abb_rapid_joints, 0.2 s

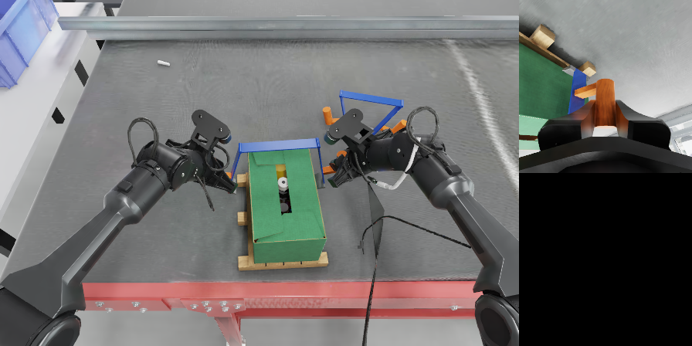R joints 4 89 -74 14 43 -40, 419 -231 164, 56 22 -80, -55 82 -17, 22. L joints -31 106 -94 8 46 7, 434 51 161, 55 -25 -80, 62 76 20, 22. Camera 0 -9 746, 57 -5 -82, -10 -99 -1
T_ROB_R: MoveAbsJ [3.9,89.3,-74.1,14.1,42.7,-40.1], vmax, fine, tool0;
T_ROB_R: g_MoveTo 22.2;
T_ROB_L: MoveAbsJ [-31.1,106.2,-93.8,7.7,45.6,7.2], vmax, fine, tool0;
T_ROB_L: g_MoveTo 22.1;

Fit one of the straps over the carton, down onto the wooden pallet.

T_ROB_R: MoveAbsJ [3.5,91.3,-66.3,15.3,30.8,-44.0], vmax, fine, tool0;
T_ROB_R: g_MoveTo 0.0;
T_ROB_L: MoveAbsJ [-31.2,107.5,-86.5,10.8,35.8,4.2], vmax, fine, tool0;
T_ROB_L: g_MoveTo 0.0;
